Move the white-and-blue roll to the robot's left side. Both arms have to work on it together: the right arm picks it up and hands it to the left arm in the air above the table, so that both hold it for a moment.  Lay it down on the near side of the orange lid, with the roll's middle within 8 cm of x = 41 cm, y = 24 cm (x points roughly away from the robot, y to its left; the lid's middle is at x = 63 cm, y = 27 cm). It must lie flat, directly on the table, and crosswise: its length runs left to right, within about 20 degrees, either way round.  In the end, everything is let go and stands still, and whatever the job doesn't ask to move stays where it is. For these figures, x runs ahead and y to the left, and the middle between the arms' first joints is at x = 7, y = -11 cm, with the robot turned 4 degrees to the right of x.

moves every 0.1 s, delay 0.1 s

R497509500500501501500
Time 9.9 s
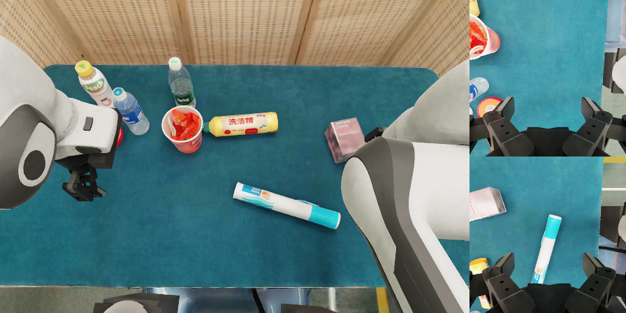C569 R563644290500600500495500400085e555558172 L437645296503600497495497400085e430558180

R494519500500503502500
R491530501501504503500
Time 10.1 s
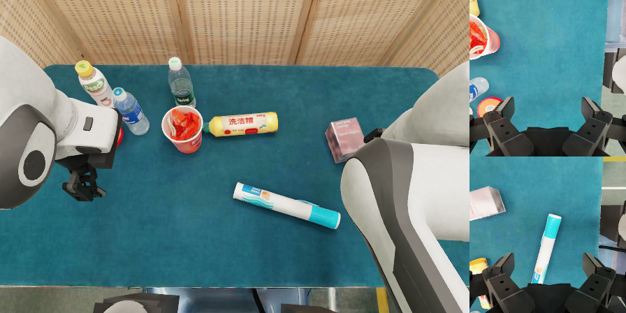C569 R562646290499600500494499400085e555558172 L437645296503600497495497400085e430558180

R490534501501505503500
R490533501501505503500
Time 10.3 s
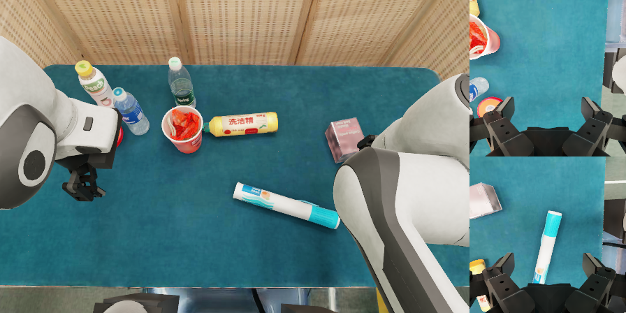C569 R560652290496600500491500400085e556557173 L437645296503600497495497400085e430558180

R490532501501505503500
R489533502501505503500
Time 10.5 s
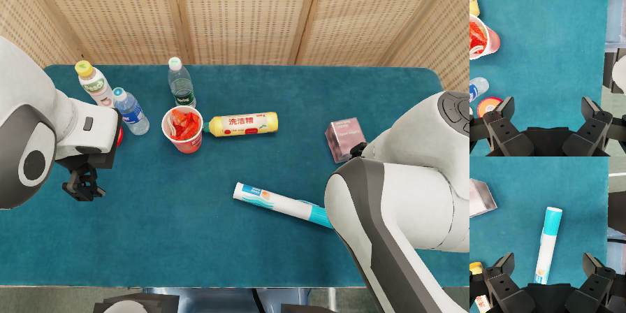C569 R558659289494600501487500401085e556557176 L437645296503600497495497400085e430558180

R490534501501505503500
R490534502501505503500
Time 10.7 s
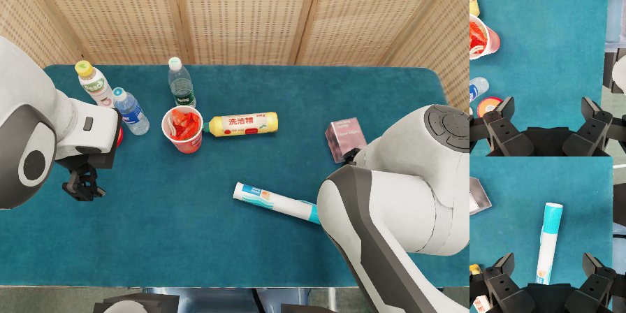C569 R556666289492600501483500401085e556555179 L437645296503600497495497400085e430558180

R490533502501505504500
R490533502501504504500
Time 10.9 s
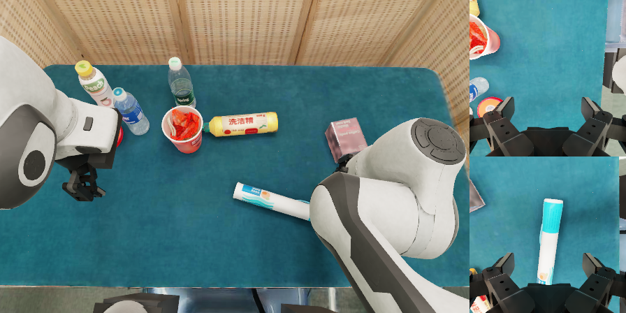C569 R554673289490599502479500402085e557554184 L437645296503600497495497400085e430558180

R491533502501504503500
R493530502501504503500
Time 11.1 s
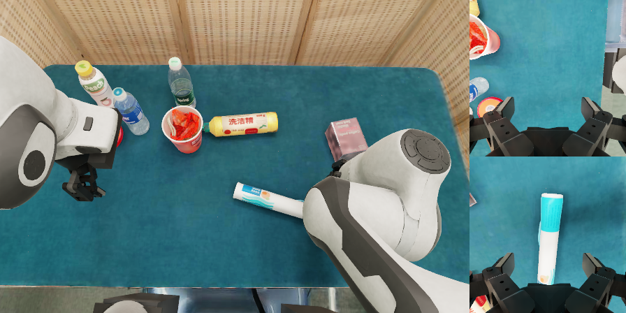C569 R552680290487599503476500403085e558552190 L437645296503600497495497400085e430558180

R493525502501504503500
R495519502501503502500
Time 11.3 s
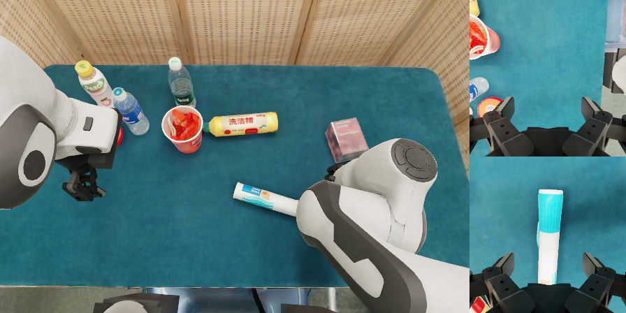C569 R551686290485599504473500404085e558551196 L437645296503600497495497400085e430558180

R496512502
R497510501
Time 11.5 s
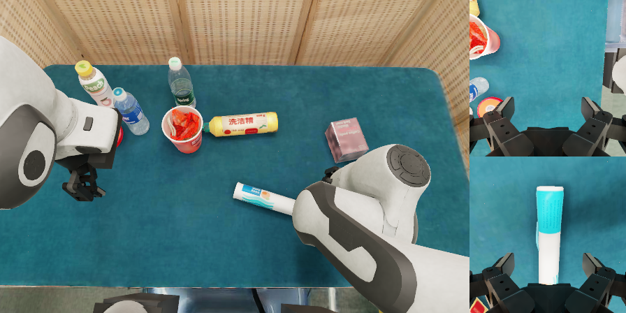C569 R550690290484599504471500404085e559550200 L437645296503600497495497400085e430558180

R498510501
R498510501500500501500
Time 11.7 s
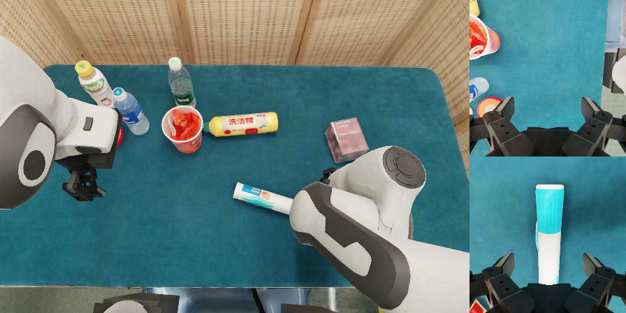C569 R550691290484599505471500404085e558550203 L437645296503600497495497400085e430558180

R499509501
R499507502
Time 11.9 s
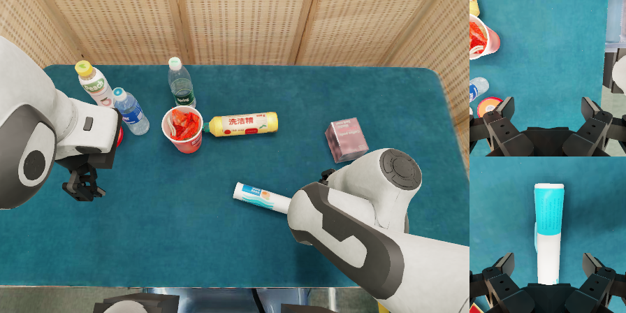C569 R549693290484599504471500404085e559550206 L437645296503600497495497400085e430558180

R499507502
R498508501
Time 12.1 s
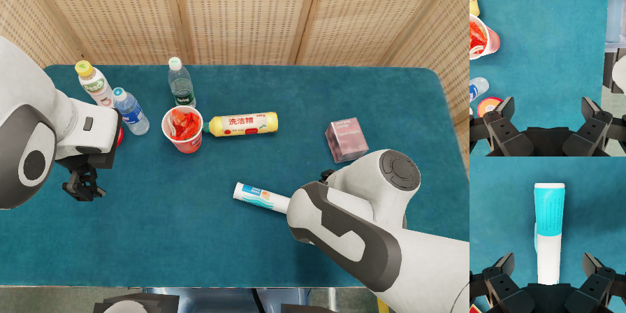C569 R549695290484599504471499404085e559550207 L437645296503600497495497400085e430558180

R498506501
R499503501
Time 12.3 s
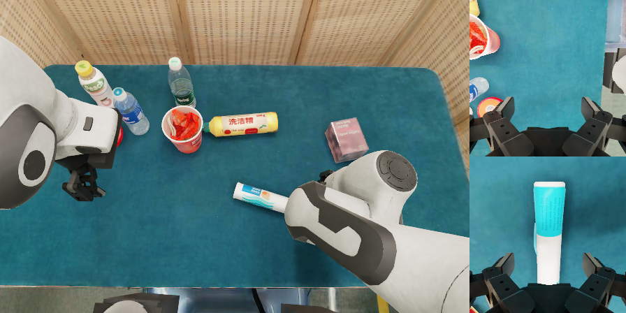C569 R549696290484599504471499404085e558550209 L437645296503600497495497400085e430558180

hold
hold
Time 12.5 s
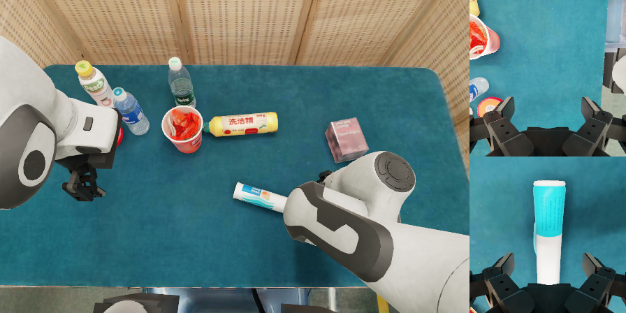C569 R549697290484599505471500404085e558550210 L437645296503600497495497400085e430558180

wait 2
R499510501500501500500
R498519501
R497525501
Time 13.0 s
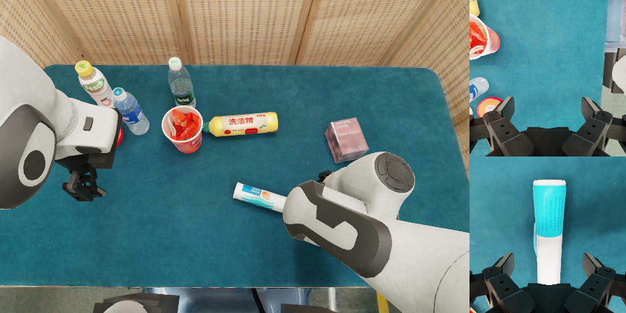C569 R548699290483599505470499405085e558550213 L437645296503600497495497400085e430558180

R496520502501501500500
R497514503
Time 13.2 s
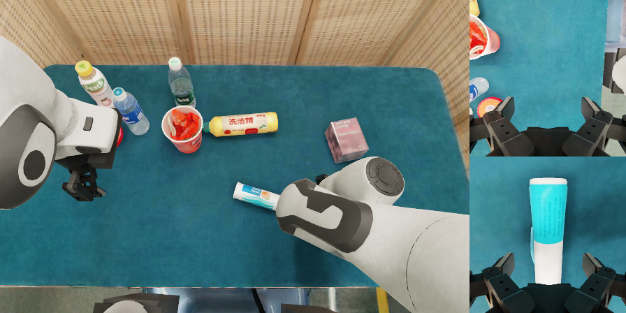C569 R548704290484599505470499405085e556551221 L437645296503600497495497400085e430558180

R498512501
R499509501
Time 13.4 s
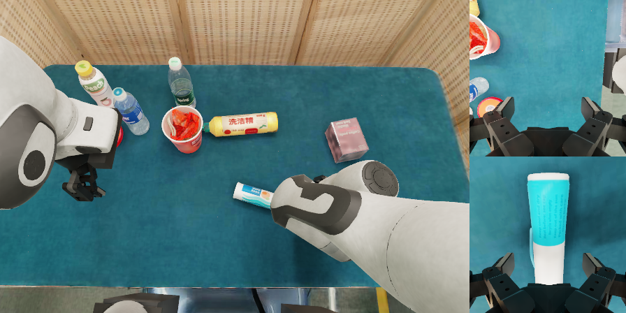C569 R547707290484599505469500405085e554552225 L437645296503600497495497400085e430558180

R499507501
R498506501
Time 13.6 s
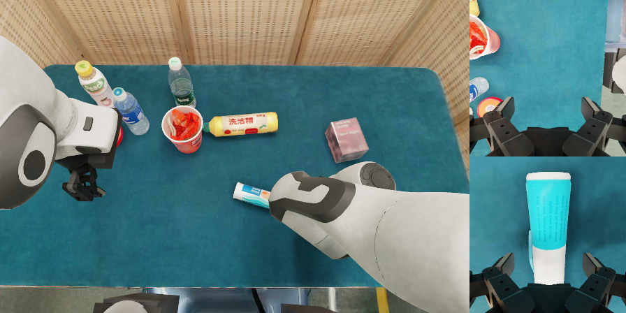C569 R547709291484599505469500405085e553553228 L437645296503600497495497400085e430558180

R498507501
R498507501
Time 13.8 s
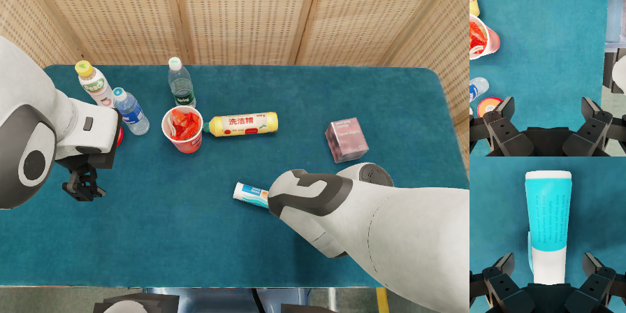C569 R547710291484598505469500405085e552553230 L437645296503600497495497400085e430558180

R498507501
R499504501500500501460
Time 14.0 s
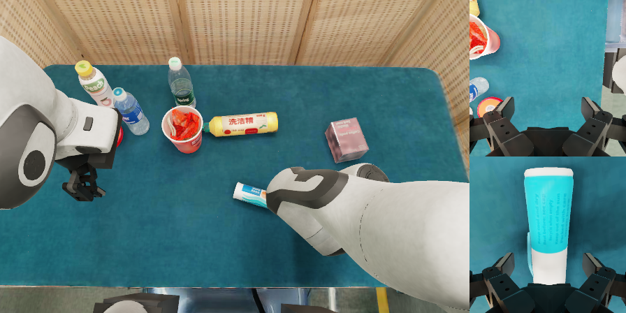C569 R547711291484599505469500405085e551554232 L437645296503600497495497400085e430558180

R499502501500500500460
R500500501500500500460
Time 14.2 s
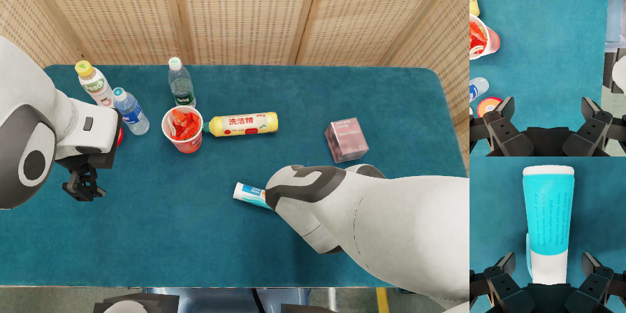C569 R546712291483598505469500405077e551555233 L437645296503600497495497400085e430558180

R499501499500500500460
R500501499500500500460
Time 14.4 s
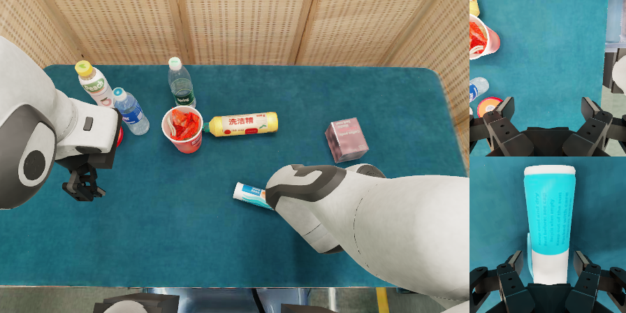C569 R546712291483598505469500405059e551555234 L437645296503600497495497400085e430558180

R500501500500500500460
R500500501500500500460
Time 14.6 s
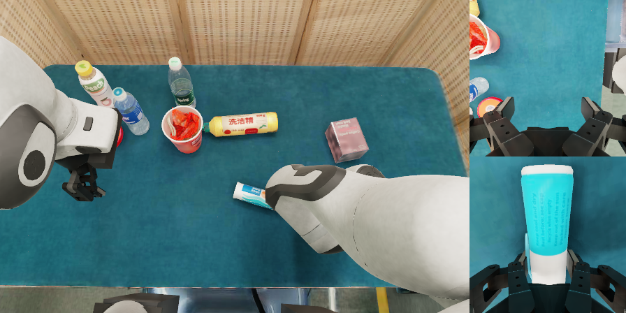C569 R546712291483598505469500405045e551555234 L437645296503600497495497400085e430558180

R500500501500500500460
R500500500500500500460
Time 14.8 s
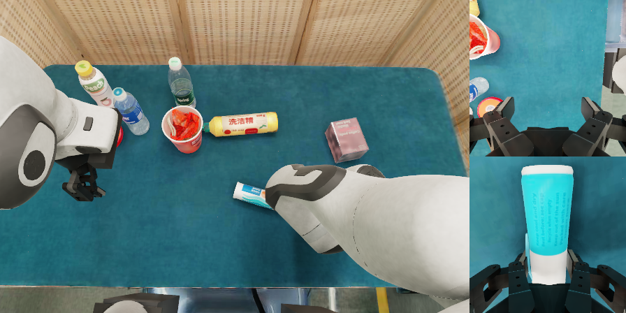C569 R546712291483598505469500405044e551555234 L437645296503600497495497400085e430558180

R501493500 L504501500
R502485499 L507502500500500498500
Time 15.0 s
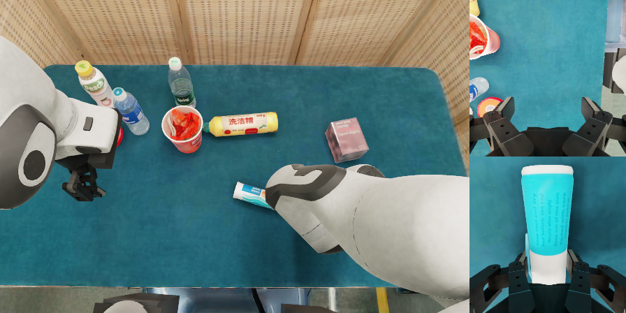C569 R546712291483598505469500405044e551555233 L438645296503600497495497400085e430558180

R499472498500499500490 L514505501500499497500
R496464497500497501490 L517506502500499496500
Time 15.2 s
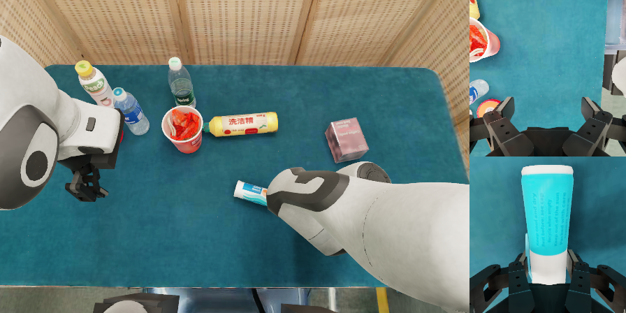C569 R547709291484599505470500405044e553553228 L439645296505600497496497400085e430558180

R496468498499497501490 L516506502500500497500
R491472499499497500490 L518507502501500496500
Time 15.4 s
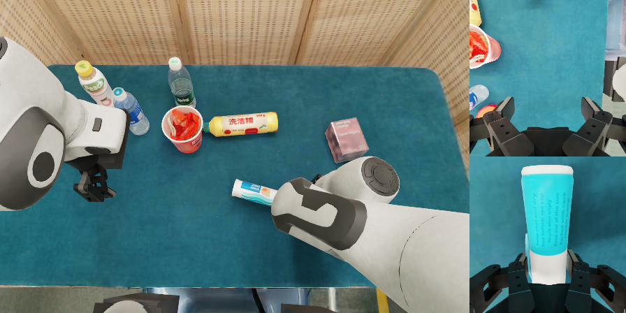C569 R546701291483598505472500404044e557551218 L443647296507600497496497400085e429558181

R484474501499495500490 L521508501501499495500
R478470502500494500490 L524510501500499495500
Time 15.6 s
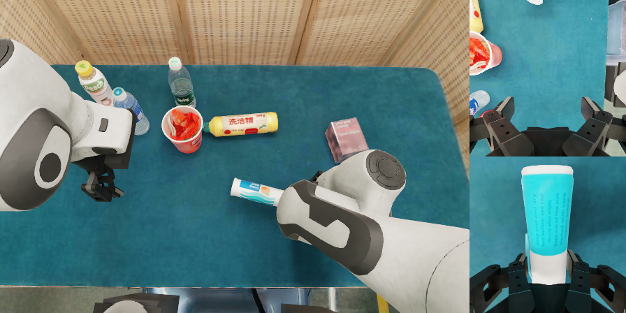C569 R544696291483598504475500403044e558550211 L447648297511599498496498400085e429558182

R476474503500495501490 L524510502500499495500
R474480504500495500490 L525510503501499495500
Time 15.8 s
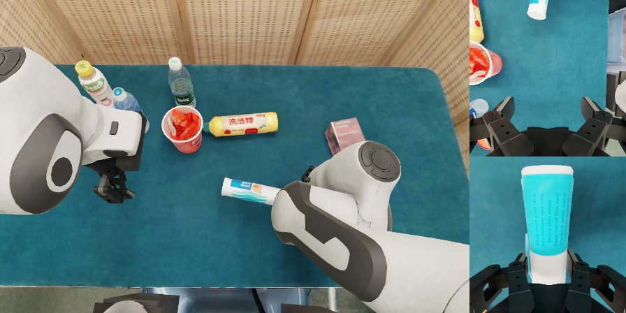C569 R539690292482598504479500402044e558550205 L452650297514599498497498400085e428557182

R469484503499495500490 L525511501501499495500
R468485504499495500490 L525512501500499494500
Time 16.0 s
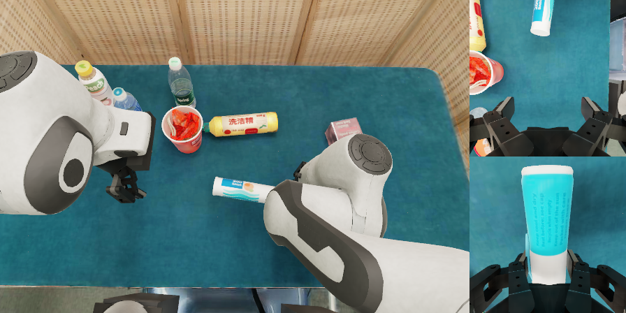C569 R533687293482598503483500401044e558550203 L457652297518598499497499400085e427557184

R468487505500494500490 L524513502500499494500
R468489506500494500490 L522514503500499494500
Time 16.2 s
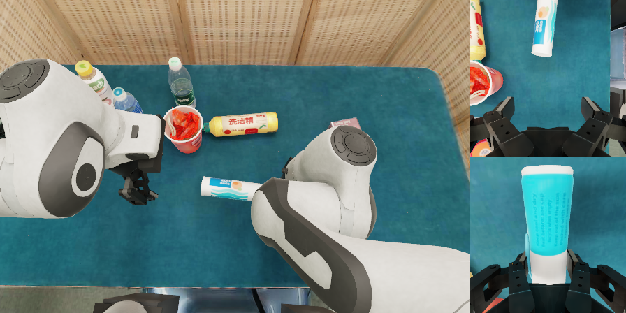C569 R526684294482598502488500401044e557550203 L462654297522597499498499400085e427556186

R468493505500495500490 L521514501501500495500
R471495506499496500490 L517514501501500496500
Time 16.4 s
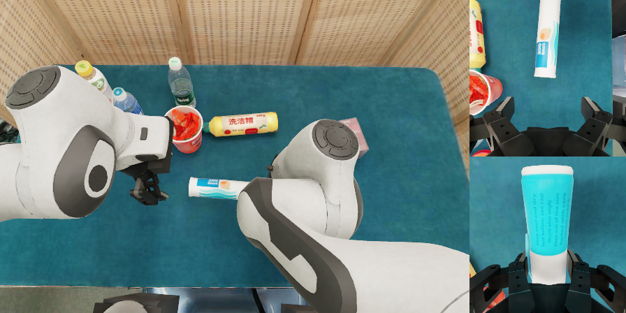C569 R519682295482598502492500400044e557550204 L466657297526597499499499400085e426555188

R476496504499497500490 L514512501500499497500
R481497503500497500490 L511510501500500497500
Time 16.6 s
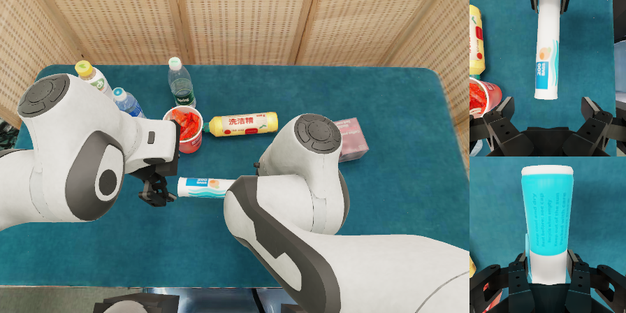C569 R513681296482598501495500400044e555550206 L470660297529596500499500400085e426555190

R487497502 L508506502
R489498501 L505506501
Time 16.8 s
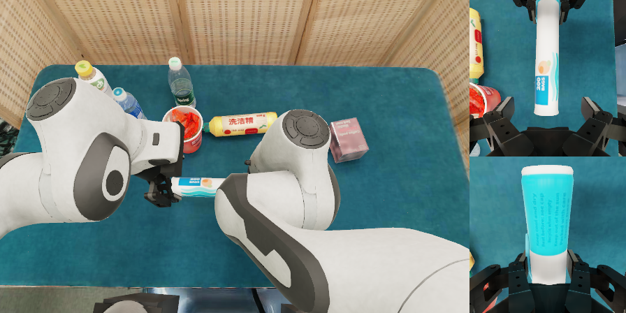C569 R510680297482598500497500400044e554550208 L472661298530595499499500400085e426554192

R490498502500499500490 L504505501
R490498502 L503505501
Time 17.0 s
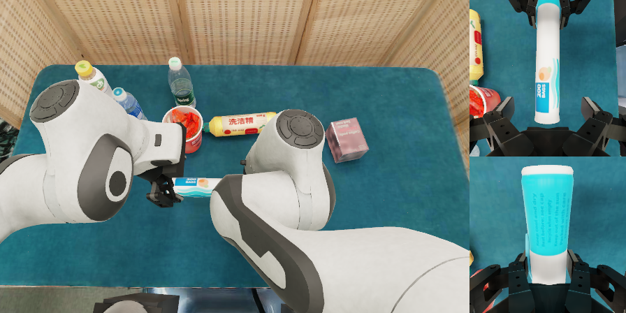C569 R508680297482598500498500400044e554550208 L472662298530595500499500400085e426554193

R492499501 L503504500
R493499501 L503504500
